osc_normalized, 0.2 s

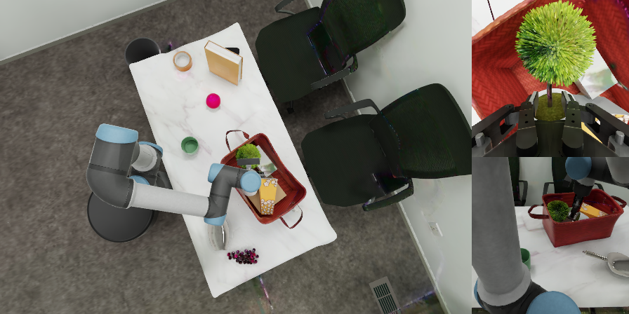R 462 -144 150, 6 14 -99, 93 -38 0, 36. Camera 383 -184 1508, 5 10 -99, 90 -43 0

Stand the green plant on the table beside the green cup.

[0.008, 0.008, -0.072, 0.000, 0.000, 0.000, 0.15]
